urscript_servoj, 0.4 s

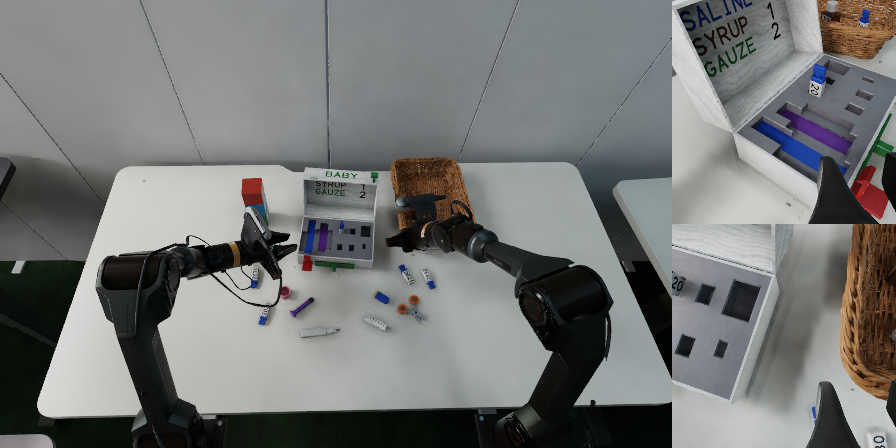R joints 22 108 -65 -7 21 14, 425 -157 112, 47 17 -87, 20 -98 -8, 33. L joints 1 120 -54 78 -55 -31, 416 137 114, 44 -79 -42, -87 -49 0, 29. Camera -89 43 963, 55 -2 -84, -2 -100 1
servoj([0.3779, 1.8766, -1.1390, -0.1145, 0.3634, 0.2426]) # right
rq_move(169) # right
servoj([0.0244, 2.0917, -0.9415, 1.3530, -0.9667, -0.5389]) # left
rq_move(179) # left

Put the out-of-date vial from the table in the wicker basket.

servoj([0.3836, 1.7882, -0.7769, -0.0954, -0.0145, 0.0950]) # right
rq_move(170) # right
rq_move(177) # left
